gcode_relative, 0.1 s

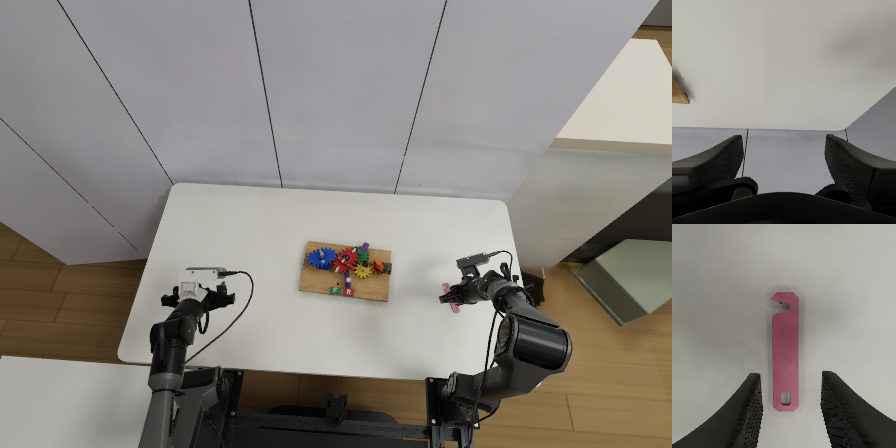R 270 -346 62, 25 7 -97, 30 -95 1, 33. L 220 325 190, 69 4 -72, -6 100 1, 71. Camera -95 6 1091, 49 0 -87, 3 -100 1

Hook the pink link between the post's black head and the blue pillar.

T1 G91 G1 X0.3 Y0.0 Z0.5 A0.0 B0.0 C0.0 S32.9
T2 G91 G1 X0.0 Y0.0 Z0.0 A0.0 B0.0 C0.0 S71.6
